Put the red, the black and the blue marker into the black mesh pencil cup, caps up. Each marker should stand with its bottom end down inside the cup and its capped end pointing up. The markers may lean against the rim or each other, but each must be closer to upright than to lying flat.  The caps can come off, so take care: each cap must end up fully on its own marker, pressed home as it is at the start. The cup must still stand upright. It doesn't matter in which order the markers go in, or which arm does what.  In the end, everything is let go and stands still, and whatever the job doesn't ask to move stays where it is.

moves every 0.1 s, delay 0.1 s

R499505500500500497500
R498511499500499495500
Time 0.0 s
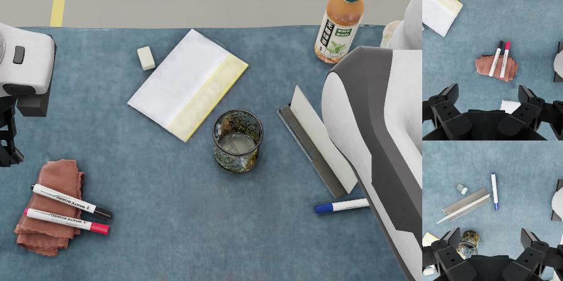C567 R560678329499600499501499400085e562593211 L440677331500600500496500400085e436592212

R496525499500498489460
R495540499499497483460
R496542498498498483460
R495548497498498483460
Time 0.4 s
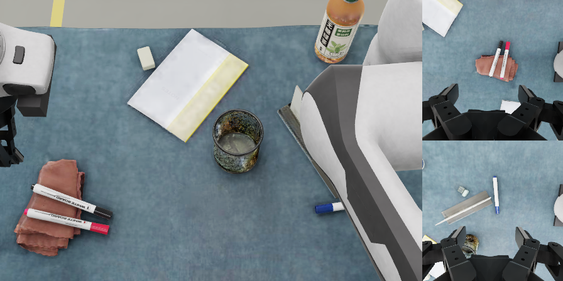C567 R558683329507600500504500400063e561592212 L440677331500600500496500400085e436592212

R496550498499498483470
R497551498499498482480
R497554496500498482489
R498555495500498482500
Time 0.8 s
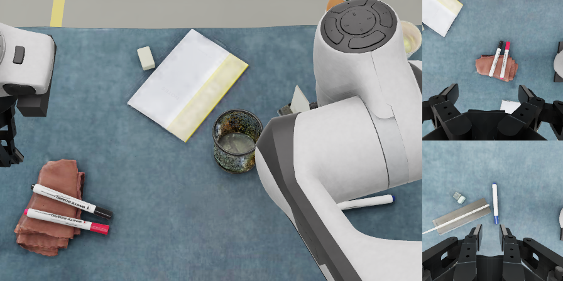C567 R556695328523597500508499400026e557590217 L440677331500600500496500400085e436592212

R498556495501498482500
R500542496500499487500
R500542495501499488500
R502543495502499488500
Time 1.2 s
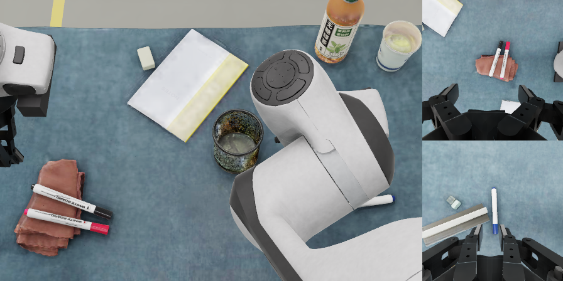C567 R554710326540592503510498401025e553587227 L440677331500600500496500400085e436592212

R502549494503498487500
R501541493501499491500
R500545491501499492500
R502545492502499491500
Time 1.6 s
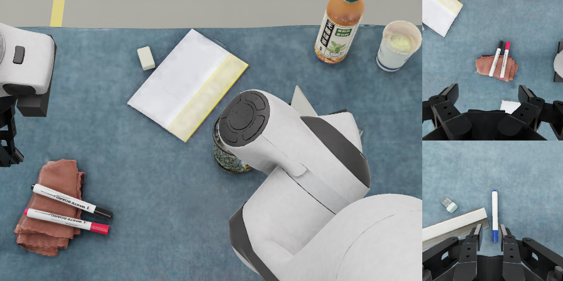C567 R554719325550586507513501401025e549586236 L440677331500600500496500400085e436592212

R502545492502499491500
R500542491501500494500
R498538493500501497500
R498532497
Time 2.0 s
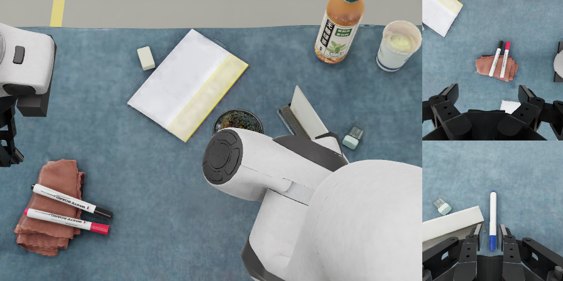C567 R556729323559580511515503401025e549585249 L440677331500600500496500400085e436592212

R498527500500501499500
R499523501
R499520500
R500517500500501498500
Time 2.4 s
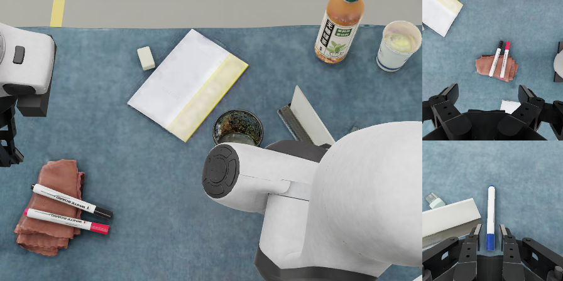C567 R557735322559580512515503401025e551586260 L440677331500600500496500400085e436592212

R501515501
R501515501
R501516501
R501513501
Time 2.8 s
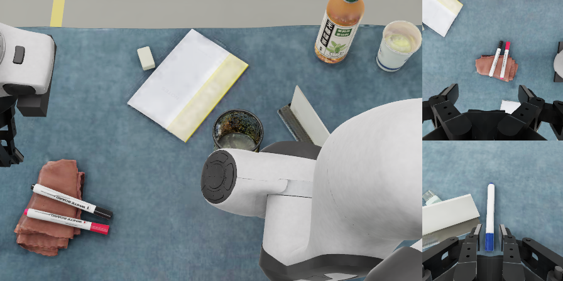C567 R557738322560579512516503401025e553587266 L440677331500600500496500400085e436592212

R501511501
R501508501
R502507502
R502506501
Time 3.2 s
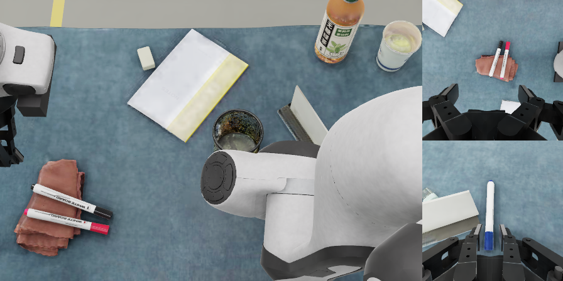C567 R557740322560579512515503401025e554587269 L440677331500600500496500400085e436592212

R502506501
R502506501
R502506501
R502506501
R501506500
R500505500
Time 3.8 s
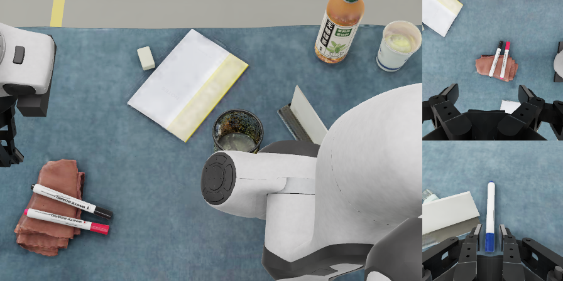C567 R557740322561578512515504401025e555588270 L440677331500600500496500400085e436592212

R500503500
hold
hold
R500498501
